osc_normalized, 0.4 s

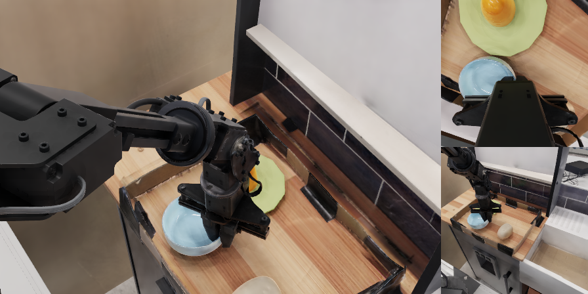R 262 107 27, 2 1 -100, 46 -89 0, 5. Camera 48 -179 604, 38 51 -77, 80 -59 0

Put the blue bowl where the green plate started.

[-0.024, -0.015, 0.144, -0.002, 0.008, 0.000, 1.00]
